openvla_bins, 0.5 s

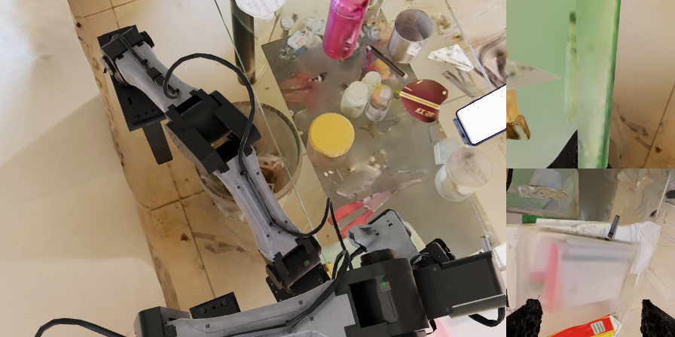R 225 143 822, 37 2 93, 74 -61 -29, 62. L 95 226 1203, 18 32 93, -87 49 0, 2. Camera 1247, 0 -33 -94

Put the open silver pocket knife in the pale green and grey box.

128 128 128 128 128 129 168 136 127 130 128 128 128 0
